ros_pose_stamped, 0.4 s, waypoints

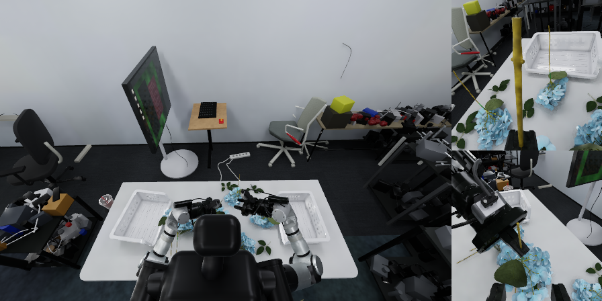R 380 -118 428, 37 85 -37, 92 -40 0, 39. L 414 -7 343, 39 -84 -37, -92 -34 -19, 1. Camera -121 -58 1366, 70 1 -71, 0 -100 -1
right_pose: {position: {x: 0.3796, y: -0.1179, z: 0.4284}, orientation: {x: -0.693, y: -0.454, z: -0.468, w: 0.307}}
right_gripper: {position: 0.0389}
left_pose: {position: {x: 0.4136, y: -0.0066, z: 0.3430}, orientation: {x: 0.647, y: -0.519, z: 0.500, w: 0.251}}
left_gripper: {position: 0.0010}

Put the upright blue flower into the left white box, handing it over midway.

right_pose: {position: {x: 0.3794, y: -0.1207, z: 0.4280}, orientation: {x: -0.695, y: -0.454, z: -0.467, w: 0.304}}
right_gripper: {position: 0.0400}
left_pose: {position: {x: 0.4459, y: 0.1263, z: 0.3438}, orientation: {x: 0.724, y: -0.392, z: 0.552, w: 0.133}}
left_gripper: {position: 0.0000}
